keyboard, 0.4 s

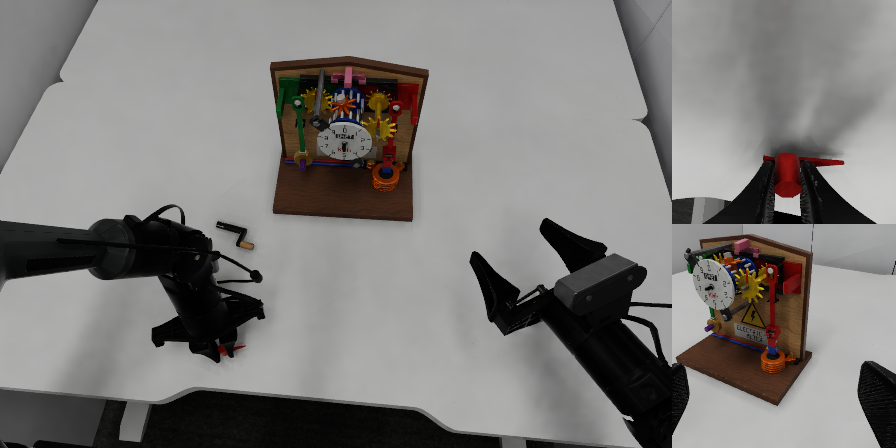R 203 483 250, -42 17 89, 90 1 43, 90. L -161 680 188, 8 97 -24, 96 -1 27, 12. Camera 702, 0 87 50, 100 0 0

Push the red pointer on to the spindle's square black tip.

L> d82 r14 w52 i17 e5 l14 x12
